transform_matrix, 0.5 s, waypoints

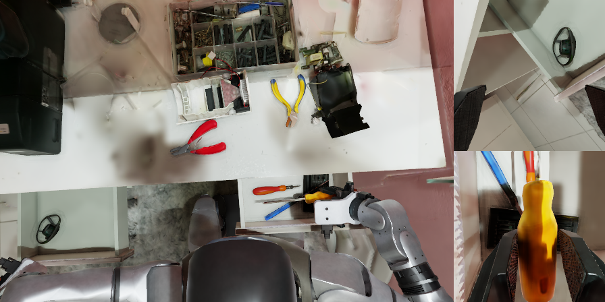R 109 -190 -49, 21 42 -88, 97 0 23, 30. L 20 487 48, 51 37 -78, -61 -48 -63, 81. Camera 151 -6 703, 11 5 -99, -6 -100 -5
right matrix: -0.097 0.973 0.211 0.109 0.909 0.000 0.418 -0.190 0.406 0.233 -0.884 -0.049; gripper: 0.030
left matrix: 0.611 -0.605 0.510 0.020 -0.791 -0.485 0.373 0.487 0.022 -0.632 -0.775 0.048; gripper: 0.081

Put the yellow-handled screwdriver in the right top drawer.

right matrix: -0.086 0.983 0.160 0.101 0.916 0.015 0.401 -0.184 0.392 0.181 -0.902 -0.071; gripper: 0.043
left matrix: 0.612 -0.605 0.509 0.020 -0.791 -0.485 0.374 0.487 0.021 -0.631 -0.776 0.048; gripper: 0.082
